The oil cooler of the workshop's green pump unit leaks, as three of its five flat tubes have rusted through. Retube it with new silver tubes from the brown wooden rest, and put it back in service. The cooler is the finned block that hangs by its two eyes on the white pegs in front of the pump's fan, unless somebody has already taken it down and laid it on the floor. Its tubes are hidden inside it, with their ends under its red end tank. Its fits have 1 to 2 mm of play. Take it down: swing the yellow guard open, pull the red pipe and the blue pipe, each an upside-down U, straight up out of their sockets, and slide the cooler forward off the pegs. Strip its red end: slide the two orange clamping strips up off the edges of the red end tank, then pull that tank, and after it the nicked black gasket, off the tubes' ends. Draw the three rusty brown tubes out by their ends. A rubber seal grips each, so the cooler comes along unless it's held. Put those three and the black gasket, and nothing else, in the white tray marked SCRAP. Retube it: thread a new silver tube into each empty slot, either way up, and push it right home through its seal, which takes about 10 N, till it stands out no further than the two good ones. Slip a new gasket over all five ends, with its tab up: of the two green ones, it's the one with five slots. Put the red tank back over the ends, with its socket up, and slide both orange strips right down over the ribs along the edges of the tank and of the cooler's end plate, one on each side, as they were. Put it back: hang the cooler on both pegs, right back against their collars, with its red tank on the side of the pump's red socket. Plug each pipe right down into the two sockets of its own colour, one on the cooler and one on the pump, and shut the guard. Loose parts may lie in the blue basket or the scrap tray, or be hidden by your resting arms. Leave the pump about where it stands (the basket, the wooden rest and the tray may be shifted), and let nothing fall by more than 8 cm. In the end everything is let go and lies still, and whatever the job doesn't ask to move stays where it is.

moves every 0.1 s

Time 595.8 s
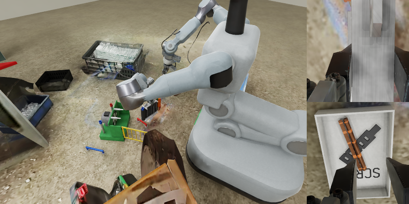C545 R522721534485599507462501407028e597588557 L498733466523594523570501428029e478618370

L492491499501494499490e498490494
L489492498501495500490
L488494496501494500490
L489494497501494500490
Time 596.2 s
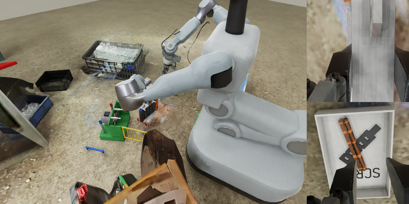C545 R522721534485599507462501407028e597588557 L493732463521594525576501435029e478616366

L489493498501494500490
L491493498501494500490
L494493501502496500490
L494494500502496499490e498491497
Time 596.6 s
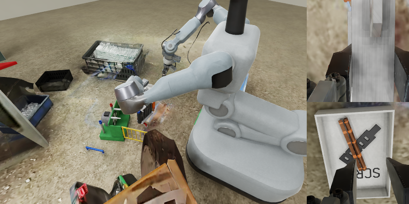C545 R522721534485599507462501407028e597588557 L489732461519594527581501441029e478615362

L493494500501495499490e498490497
L487494497500495500490
L486494497501494500490
L486494497502494500490
